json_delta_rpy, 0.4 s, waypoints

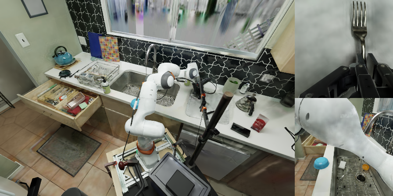R 181 -670 271, -52 -12 -85, -21 98 -1, 13. Camera -439 200 1169, 65 -32 -69, -44 -90 1

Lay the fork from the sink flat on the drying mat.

{"arm": {"position": {"x": -4.6, "y": -0.9, "z": 2.0}, "rotation": {"roll": 0.7, "pitch": 0.5, "yaw": 0.2}, "grip": 0.00}}
